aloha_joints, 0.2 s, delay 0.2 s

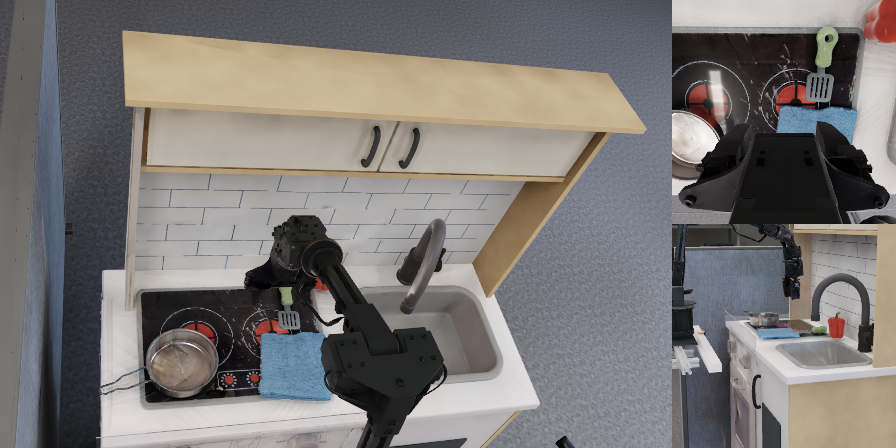R joints 3 9 16 1 60 0, 327 19 113, 9 -1 -100, 4 -100 1, 51. Camera -208 241 896, 62 -31 -72, -18 -95 25
[0.053, 0.155, 0.278, 0.015, 1.043, 0.008, 1.00]

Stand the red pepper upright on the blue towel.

[-0.167, 0.315, 0.149, 0.051, 0.828, -0.131, 1.00]
